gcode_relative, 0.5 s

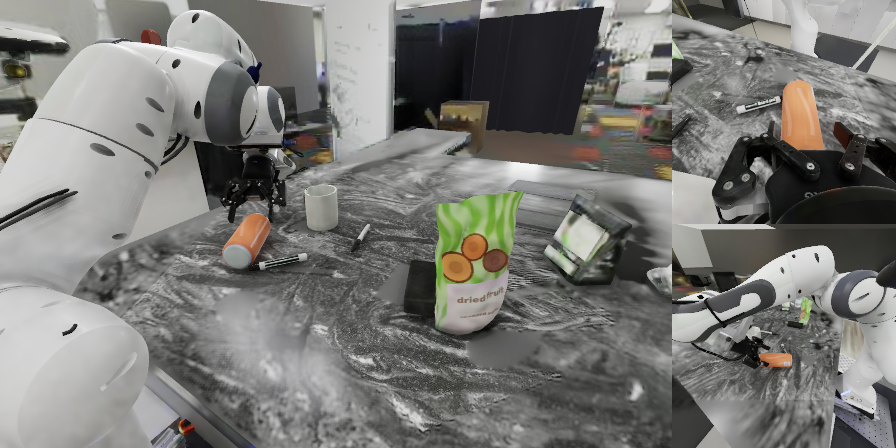R 408 254 61, -65 -51 -56, -62 78 1, 87. Camera 33 -367 383, 65 62 -44, 67 -74 -5

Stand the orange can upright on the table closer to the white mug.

G91 G1 X0.1 Y-0.1 Z-12.7 A0.0 B0.0 C0.0 S87.3
